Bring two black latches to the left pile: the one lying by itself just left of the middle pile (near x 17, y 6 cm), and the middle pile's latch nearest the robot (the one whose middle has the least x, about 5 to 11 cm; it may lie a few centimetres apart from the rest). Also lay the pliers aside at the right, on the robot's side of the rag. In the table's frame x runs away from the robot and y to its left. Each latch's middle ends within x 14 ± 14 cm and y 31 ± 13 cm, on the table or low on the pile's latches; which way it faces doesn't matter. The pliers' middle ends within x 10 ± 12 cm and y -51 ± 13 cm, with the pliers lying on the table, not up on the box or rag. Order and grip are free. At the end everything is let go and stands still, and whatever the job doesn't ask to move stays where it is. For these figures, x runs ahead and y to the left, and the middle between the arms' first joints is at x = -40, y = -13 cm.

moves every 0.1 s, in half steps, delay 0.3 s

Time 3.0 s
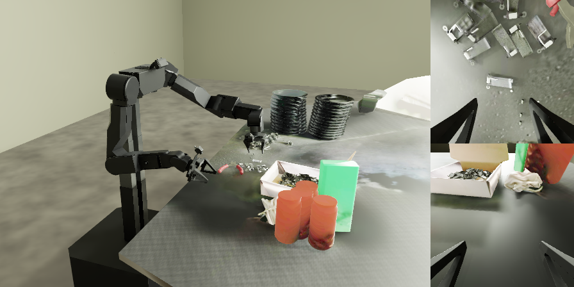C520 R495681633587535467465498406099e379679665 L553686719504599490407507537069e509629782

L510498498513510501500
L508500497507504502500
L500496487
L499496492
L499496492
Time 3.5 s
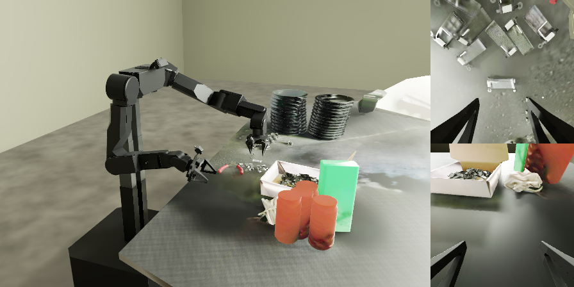C520 R495681633587535467465498406099e379679665 L554688718500600500411500546065e513621773

L500496494
L500496494
L502496493
L502496493
L501498497
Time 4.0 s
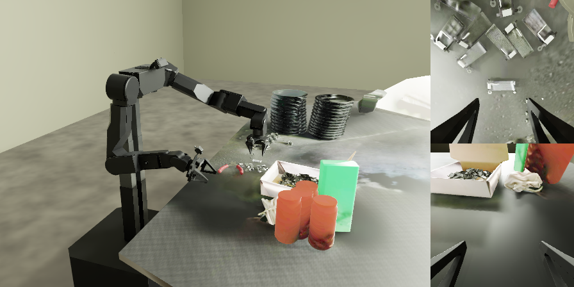C520 R495681633587535467465498406099e379679665 L554688717499600500411499546065e513620771

hold
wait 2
L500516500
L500528500
L497532499
L497522499
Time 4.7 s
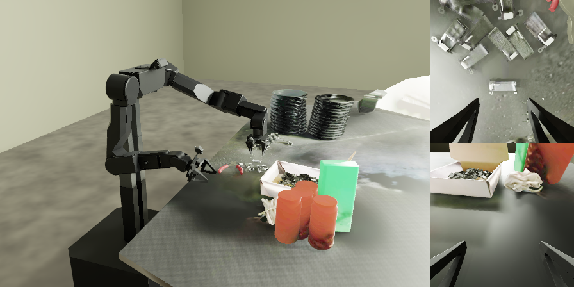C520 R495681633587535467465498406099e379679665 L554688717499600499412500547065e513620770

L496518500
L498520501502498499500
L498522501e504490492
L494520500e503488490
L498516507
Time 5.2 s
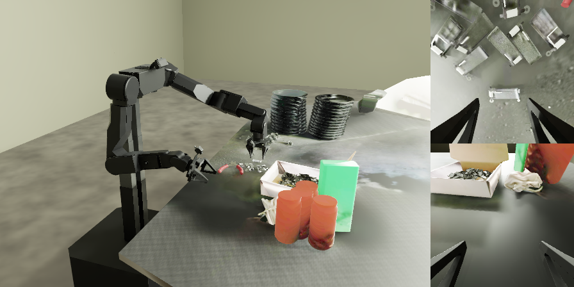C520 R495681633587535467465498406099e379679665 L555692716500600499411500547065e513620768

L505508502
L507508502
L502506499
hold
hold
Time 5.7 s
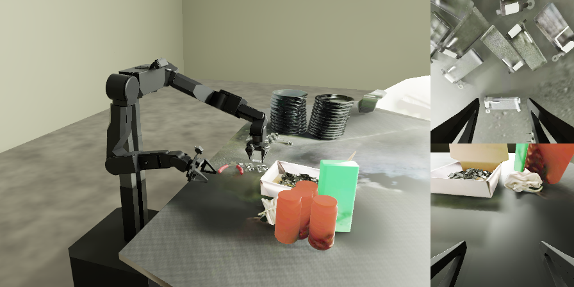C520 R495681633587535467465498406099e379679665 L554697716499600499411500546065e513619767

hold
hold
L499500498500500500465
L500500500500500500465
L500500500500500500479
L500500500500500500485
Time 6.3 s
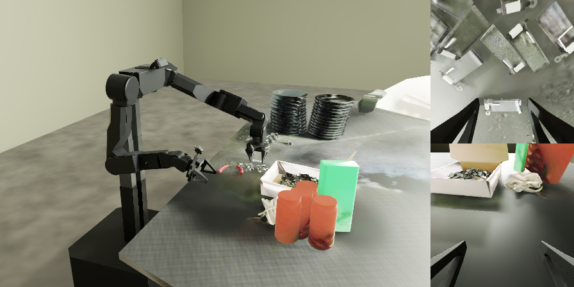C520 R495681633587535467465498406099e379679665 L554697716499600500411499546058e513619766

L500500500500500500485
L500500500500500500485
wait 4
L500482500500498500490
L500464500500496500490
L504456500493484498490
L507456508490474497490
L516470537492466496490
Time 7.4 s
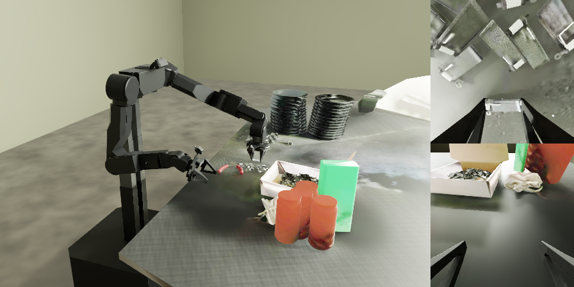C520 R495681633587535467465498406099e379679665 L554696716500600502411499545046e513619767

L519482551492462496490
L524488555492462496490
L529490555490464497490e494498566
L534496562490462497490e495494562
L540502579498464494490
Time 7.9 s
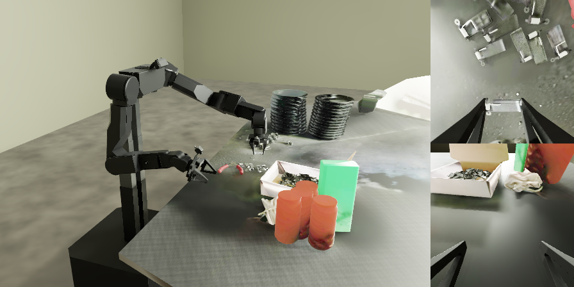C520 R495681633587535467465498406099e379679665 L557686717503600496402504520046e512622777

L538502573494462496490
L531508567493462498490
L533504567493462498490
L536502570492460496490
L535502572492460496490
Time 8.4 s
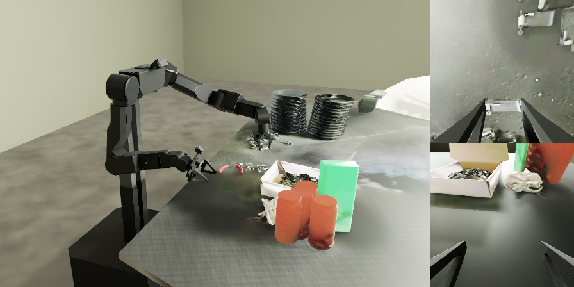C520 R495681633587535467465498406099e379679665 L565684727509599492401508489046e511623787

L534506575493462498490
L534504570492462496490
L537502572492458496490
L535506579493458498490e491496533
L534508581494458500490e494494530
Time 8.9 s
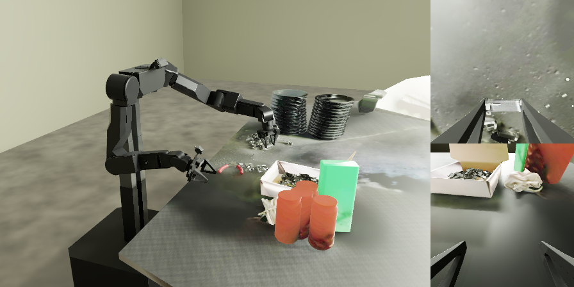C520 R495681633587535467465498406099e379679665 L575684740517598488412510454046e508625795

L538508586497460499490
L538504580495460498490
L537502576492458496490
L536504574492458496490
L530514570493458498490
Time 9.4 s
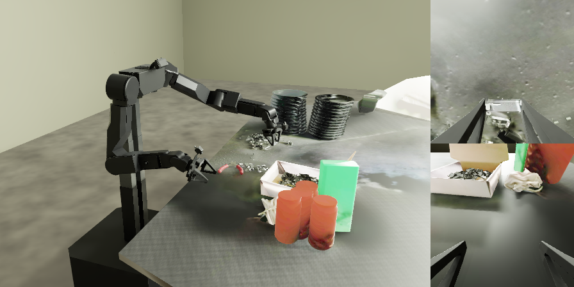C520 R495681633587535467465498406099e379679665 L584685752523597489433508426046e507625798

L525522563493458498490
L515530541493464498490
L505534524494470500490
L495536504494480502490
L492534496494488502490
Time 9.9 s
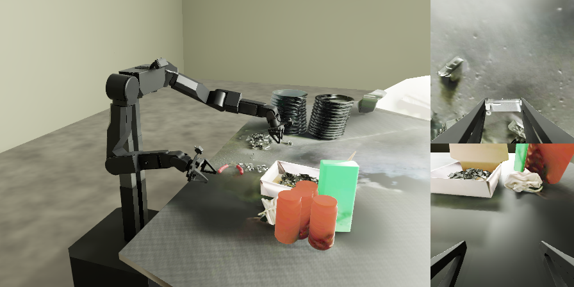C520 R495681633587535467465498406099e379679665 L593686764531595492460505408046e507625799

L494528500496488501490
L496524506496488501490
L492522503496494501490
L492522501
L494524502499496503490
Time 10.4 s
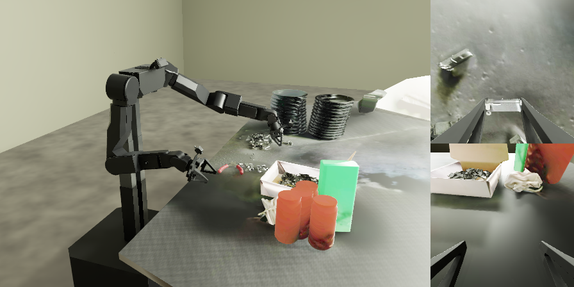C520 R495681633587535467465498406099e379679665 L594692768534594495479502402046e507628796

L494526502
L495518498
L496508501
L497504503
L497504503
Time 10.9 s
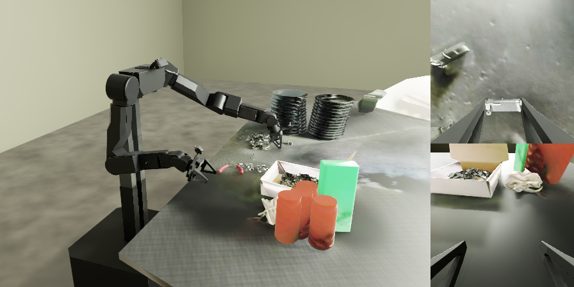C520 R495681633587535467465498406099e379679665 L594696768533594495482501402046e507629795

hold
R503500508500496504500 L499500503500500500519
R504500518497492510500 L499500503500500500519
R510496528495484515495 L499488503500500500515
R516488537491480516495 L500474504
R523474539489476517492 L499452503
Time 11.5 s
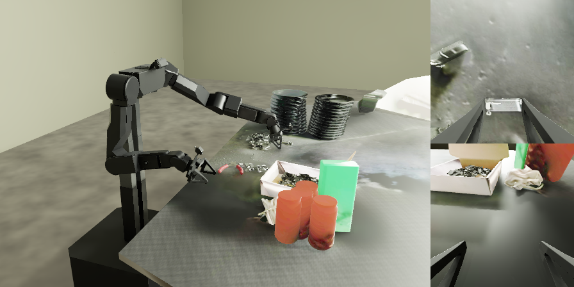C520 R495682634586539467465498406099e379679665 L594696768533594495482501402055e507629794

R524476547489474521495 L497436516
R524474547488474519493 L493432528
R524476549490472519500 L486438526
R524480549489472521493 L484452519
R524480547491474521495 L486460514
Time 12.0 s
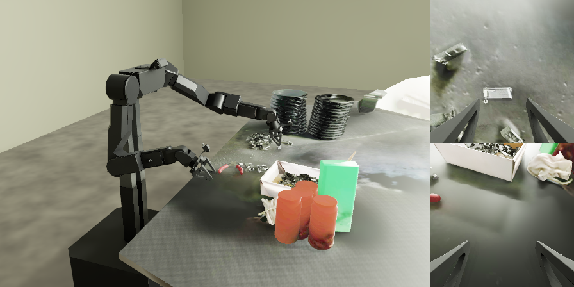C520 R497684644581556481485488402088e383678658 L592688766532595495482501402063e506629798

R525482550491474521493 L494476513
R522486549491474522495 L500488517
R522490549491472522493 L501496519
R523498545492474524495 L501496519
R521506546493474526493 L501496519
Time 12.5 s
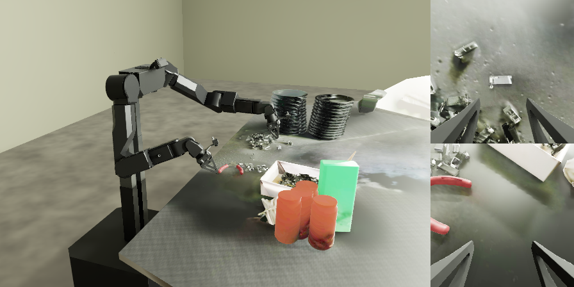C520 R501682657568573494512480403077e395677652 L589680767533594494481500402063e503629805

R524504547493474526495 L501496519
R524504553493474526493 L500498517
R527502556493474526495e587450442 L499500509
R524506555493474526493e604402383
R519510527480470527495
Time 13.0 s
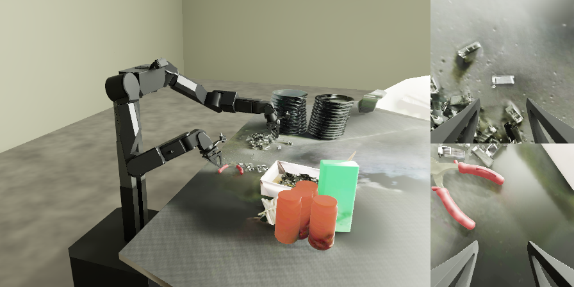C520 R504682668550587501539479410066e411672645 L589679768533594495481501402063e503629806

R516516520481474528493
R516516539487474528495e610394464
R515514535486474524493e601402484 Le504490505
R519510516484482521500 Le504488505
R516512513489488517500 L505496507
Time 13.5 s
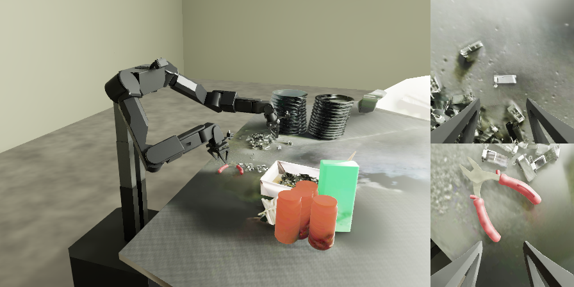C520 R508683684526596508563489423054e435652629 L589679769533594495482501402063e503628806

R513510525495488515500e553456517 L506490500
R509504520494490513500e549450512 L506492498
R515500507490492508500
R512502510495492508500
R506504511498496507500e531462508
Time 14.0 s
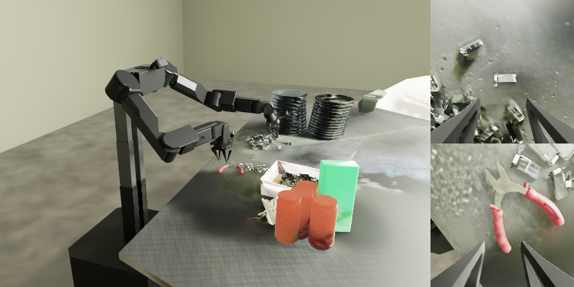C520 R510685690509600504575496435049e452637629 L589679769533594494482500402063e503628807

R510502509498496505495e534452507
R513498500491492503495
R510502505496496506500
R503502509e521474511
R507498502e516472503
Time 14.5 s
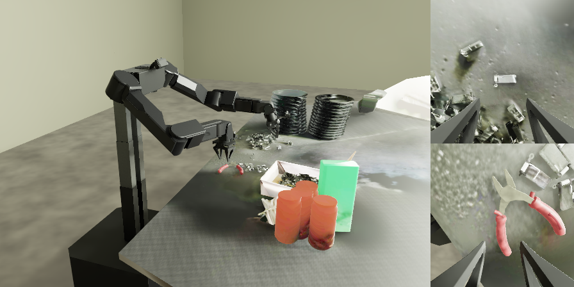C520 R511685693503600502579499439045e459628631 L589679769533594495482501402063e503627807

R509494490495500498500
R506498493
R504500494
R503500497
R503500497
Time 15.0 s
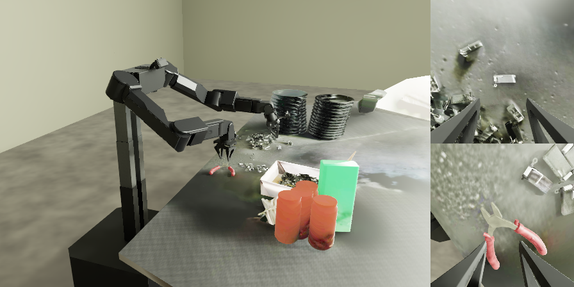C520 R511686694500600501581500441044e462625633 L589679769533594494482501402063e503627807

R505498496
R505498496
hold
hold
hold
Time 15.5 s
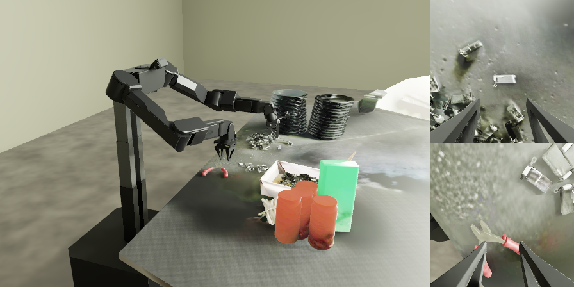C520 R512686694501600501581500441044e462625632 L589679769533594494482500402063e503627807

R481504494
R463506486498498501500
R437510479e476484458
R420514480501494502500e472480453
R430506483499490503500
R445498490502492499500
